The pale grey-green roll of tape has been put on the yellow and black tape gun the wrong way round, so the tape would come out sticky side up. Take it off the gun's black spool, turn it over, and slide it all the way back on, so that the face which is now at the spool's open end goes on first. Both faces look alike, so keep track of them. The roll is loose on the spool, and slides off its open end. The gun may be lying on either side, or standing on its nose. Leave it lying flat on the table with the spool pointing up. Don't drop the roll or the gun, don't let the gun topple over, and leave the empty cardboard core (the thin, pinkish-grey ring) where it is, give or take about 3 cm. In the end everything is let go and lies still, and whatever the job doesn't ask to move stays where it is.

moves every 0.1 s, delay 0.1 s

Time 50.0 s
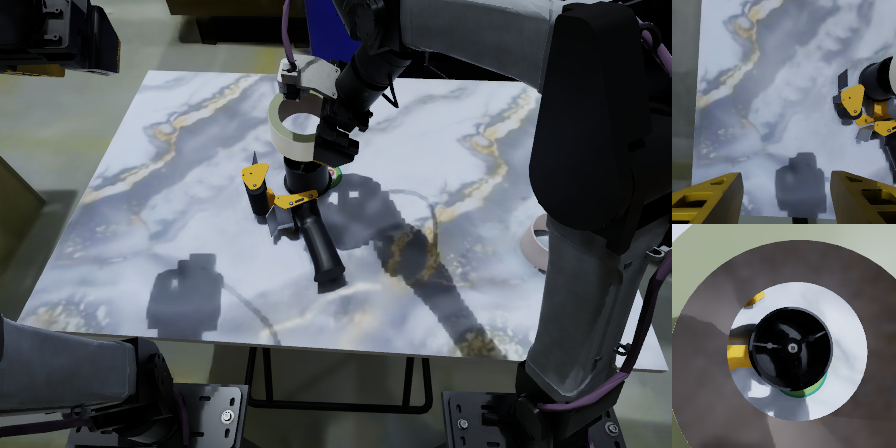C556 R494608362452585521518486597094 L433564341503588546600497499046

R500472506499540532500
R499467511499540537500
R498465512498539540500
R498464512496537543500
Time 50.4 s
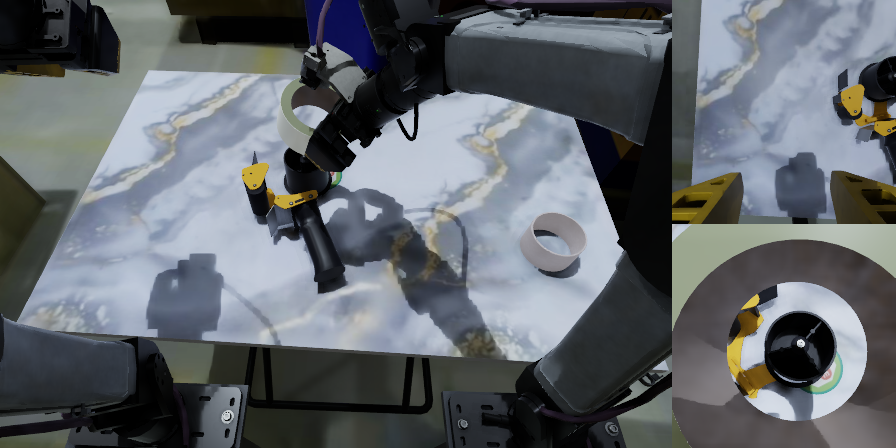C556 R496602358442572538555500583094 L433564341503588546600497499046

R498463511495535545500
R499460511495531547500 L512499506501498492500
R500457511495529549500 L523497511502496485500
R501454510495525551500 L545494522502493471500
